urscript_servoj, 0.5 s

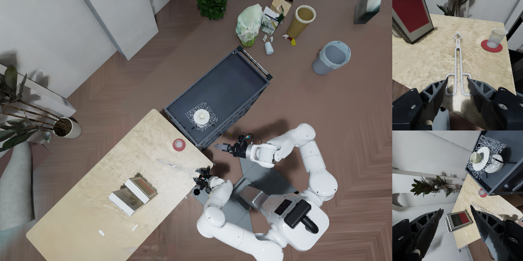R joints -29 -51 42 -124 144 -33 -69, 488 3 397, 75 46 -47, -37 -30 -88, 57. L joints 170 70 -118 -106 -156 -48 47, 460 201 44, 65 30 -70, 42 -91 0, 40. Camera 493 166 1544, 12 -12 -99, -71 -71 0
servoj([-0.5112, -0.8975, 0.7395, -2.1695, 2.5137, -0.5674, -1.1956]) # right
rq_move(68) # right
servoj([2.9747, 1.2255, -2.0663, -1.8455, -2.7213, -0.8306, 0.8253]) # left
rq_move(123) # left

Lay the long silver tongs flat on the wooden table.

rq_move(64) # right
servoj([2.7686, 1.1694, -2.0655, -2.0353, -2.7439, -0.8112, 0.8914]) # left
rq_move(60) # left
